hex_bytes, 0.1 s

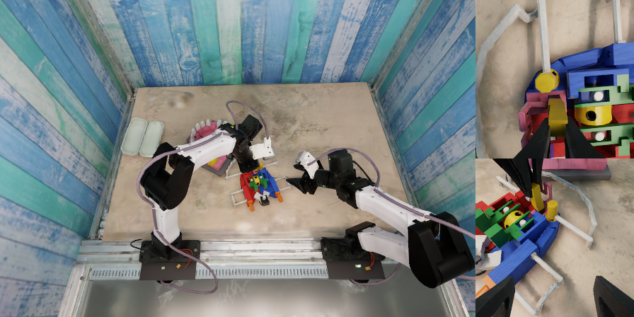R 179 833 419, -71 55 44, 52 -1 86, 59. L 40 857 463, 33 94 7, 25 -2 -97, 12. Camera 924, -2 86 50, 100 2 0

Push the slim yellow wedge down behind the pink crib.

80080080080080080057A800800800800800800FFF
